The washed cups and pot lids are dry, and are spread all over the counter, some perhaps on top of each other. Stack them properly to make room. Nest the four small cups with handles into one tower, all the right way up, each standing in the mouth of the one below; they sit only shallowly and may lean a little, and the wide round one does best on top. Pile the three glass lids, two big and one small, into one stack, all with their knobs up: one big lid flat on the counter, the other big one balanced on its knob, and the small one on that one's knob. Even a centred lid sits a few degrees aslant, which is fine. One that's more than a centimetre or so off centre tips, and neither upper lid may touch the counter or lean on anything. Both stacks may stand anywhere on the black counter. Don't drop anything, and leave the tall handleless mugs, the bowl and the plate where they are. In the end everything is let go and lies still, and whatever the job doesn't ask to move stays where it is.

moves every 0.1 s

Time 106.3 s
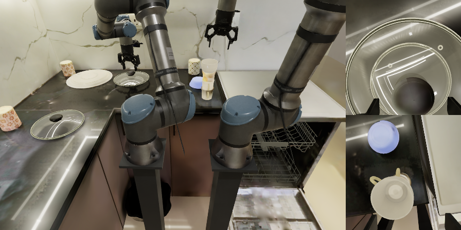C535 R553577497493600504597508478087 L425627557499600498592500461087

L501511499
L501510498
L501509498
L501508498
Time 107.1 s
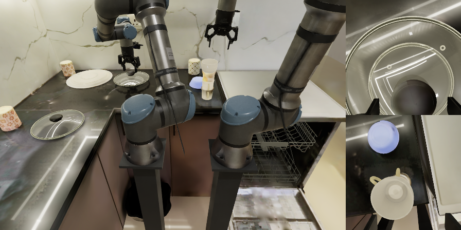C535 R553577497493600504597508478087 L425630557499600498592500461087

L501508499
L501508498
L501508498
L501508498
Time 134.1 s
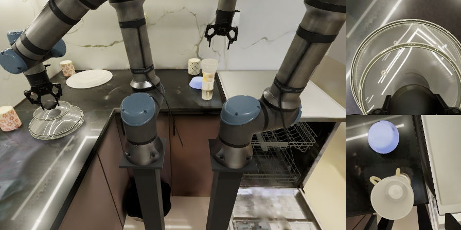C535 R553577497493600504597508478087 L357621440500600501580499560059

L500503500
L500502501
hold
hold
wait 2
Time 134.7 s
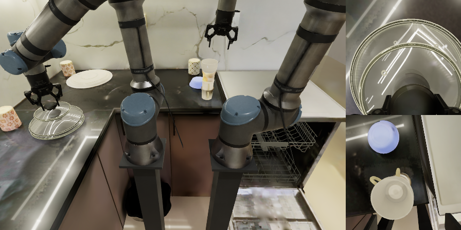C535 R553577497493600504597508478087 L357622440500600501580499560059

L500500500500500500529
L500500500500500500529
L500500500500500500529
L500500500500500500529
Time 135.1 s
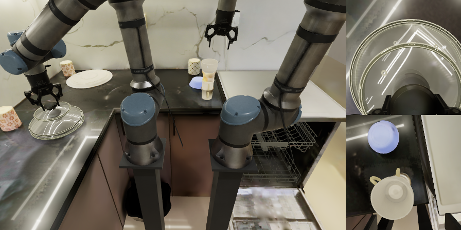C535 R553577497493600504597508478087 L357622440500600501580499560067

L500500500500500500528
L500499500500500500512
L500493500
L500487500
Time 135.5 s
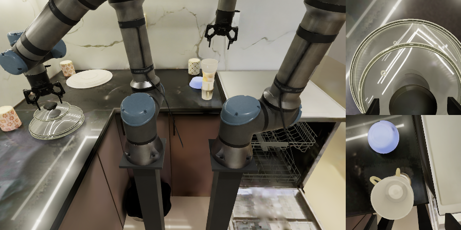C535 R553577497493600504597508478087 L357621440500600501580499560087

L500481500
L500477500
L500475500
L500474500
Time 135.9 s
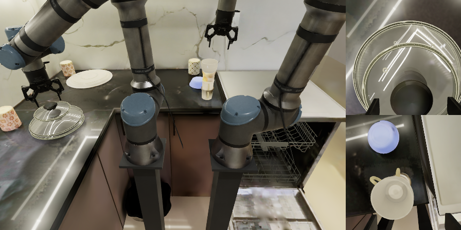C535 R553577497493600504597508478087 L357617440501600501580499560087

L500477500
L500476500
L500476500
L499475500
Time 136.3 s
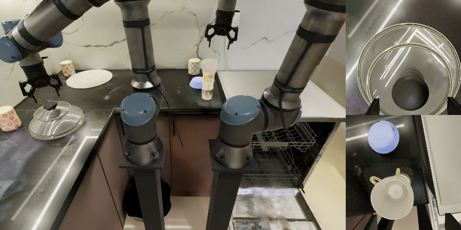C535 R553577497493600504597508478087 L357611440501600501580499560087

L499474500
L499474500
L500474500
L500476500
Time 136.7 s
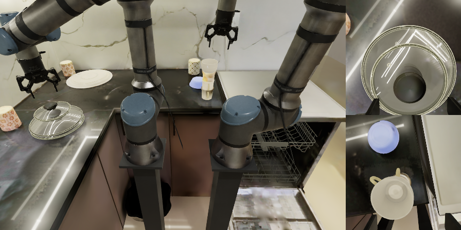C535 R553577497493600504597508478087 L357606440501600501580499560087

L500482500
L500487500
L500492500
L500495500
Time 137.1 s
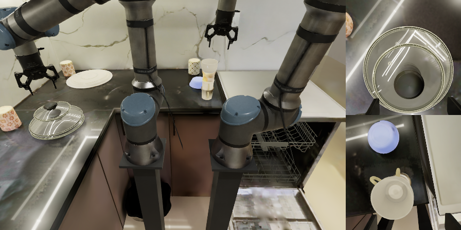C535 R553577497493600504597508478087 L357602440501600501580499560087

L500497500
L500498500
hold
hold
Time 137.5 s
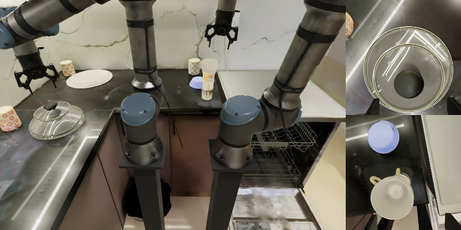C535 R553577497493600504597508478087 L357602440500600501580499560087

hold
hold
hold
hold
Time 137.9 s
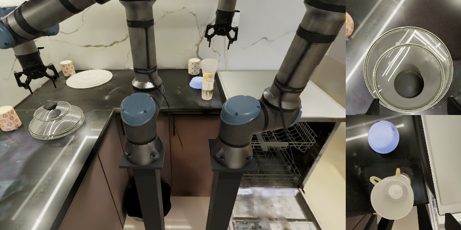C535 R553577497493600504597508478087 L357602440500600501580499560087

hold
hold
hold
hold
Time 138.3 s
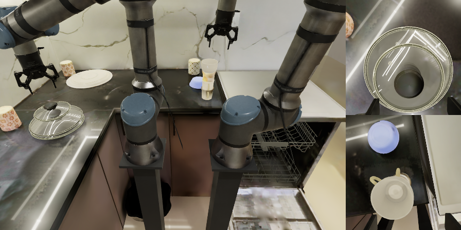C535 R553577497493600504597508478087 L357602440500600501580499560087

hold
hold
hold
hold
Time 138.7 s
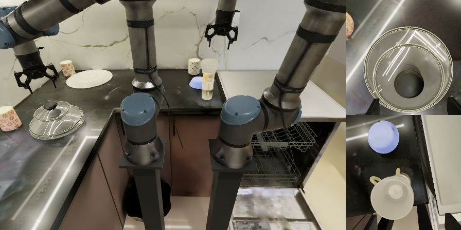C535 R553577497493600504597508478087 L357602440500600501580499560087

done
